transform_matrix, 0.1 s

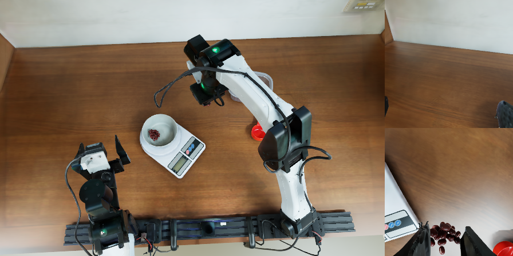R 387 -8 150, 10 5 -99, 48 -88 1, 21. L 236 308 186, 96 25 -11, 25 -97 0, 95. Camera -15 51 864, 39 -1 -92, -4 -100 0
right matrix: 0.871 0.481 0.097 0.387 0.478 -0.877 0.047 -0.008 0.108 0.005 -0.994 0.150; gripper: 0.021
left matrix: 0.109 0.251 0.962 0.236 0.029 -0.968 0.250 0.308 0.994 0.001 -0.113 0.186; gripper: 0.095

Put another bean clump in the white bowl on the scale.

right matrix: 0.836 0.542 0.087 0.362 0.540 -0.840 0.052 0.027 0.101 0.003 -0.995 0.147; gripper: 0.019
left matrix: 0.111 0.251 0.962 0.236 0.027 -0.968 0.250 0.308 0.993 -0.001 -0.114 0.185
